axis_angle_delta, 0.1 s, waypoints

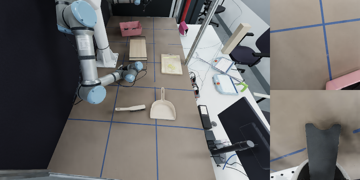R 221 -269 97, -64 39 -66, -52 -86 0, 64. L 440 833 246, -1 5 -100, -14 -99 -5, 87. Camera 438 -1128 1014, -4 56 -83, 100 7 -1

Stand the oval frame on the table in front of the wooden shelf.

right position: 2.1 -1.2 2.5; rotation: 0.84 0.51 0.17 0.1; gripper: 6.4
